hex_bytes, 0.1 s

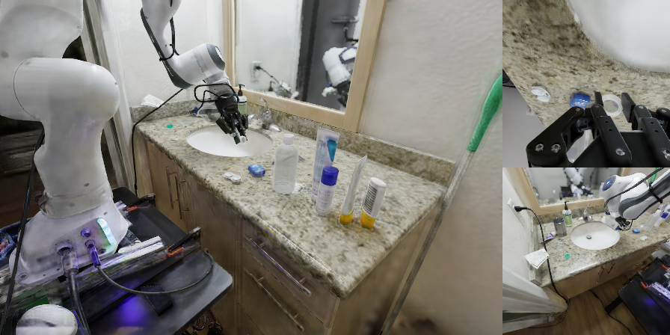R -30 315 841, 39 78 -48, 70 9 71, 30. Camera 380, 1 45 89, 100 -2 0

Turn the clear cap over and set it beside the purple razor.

79C84788F803734832FEF
